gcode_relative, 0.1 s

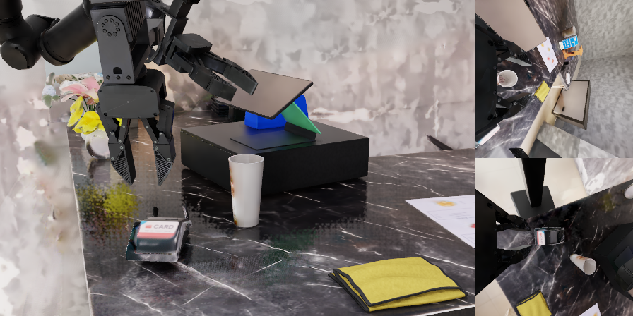R 264 -172 167, 11 29 -95, 95 -32 1, 39. L 455 18 256, 65 -58 -49, -67 -75 0, 74. Camera 225 -1017 416, 20 94 -26, 98 -21 -1

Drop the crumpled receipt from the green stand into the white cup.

M2
